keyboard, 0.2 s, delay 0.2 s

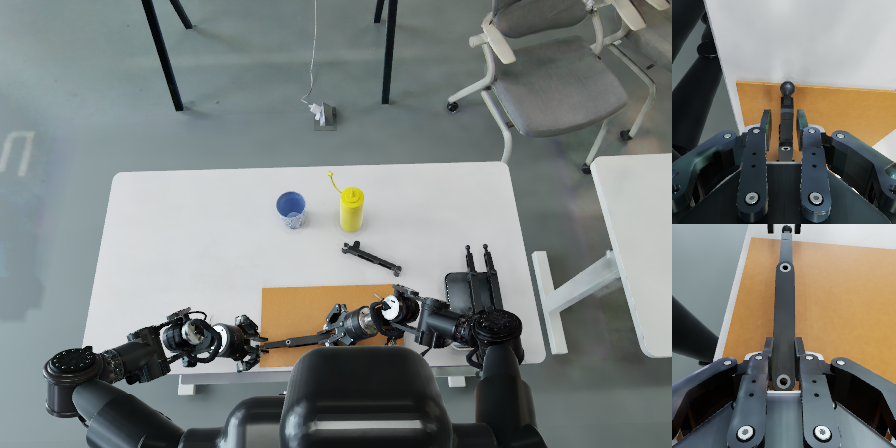R -41 1237 232, -67 74 -9, -14 0 99, 20. L -194 1233 211, 49 87 6, -12 0 99, 27. Camera 1272, -1 91 41, 100 1 0

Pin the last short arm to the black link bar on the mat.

R> x13 L> a46 r12 s1 i2 e3 j1
